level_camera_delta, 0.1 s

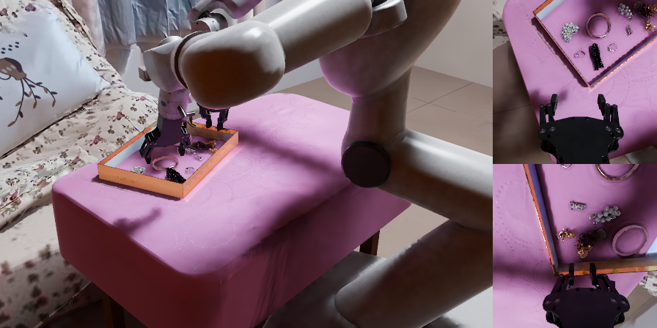R -85 641 1417, 1 100 1, -87 0 49, 26. L -174 572 1112, -20 90 38, 88 0 47, 69. Camera 704, 0 47 88, 100 0 0

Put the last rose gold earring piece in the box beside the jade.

R509456504494508506501 L500500500500500500501
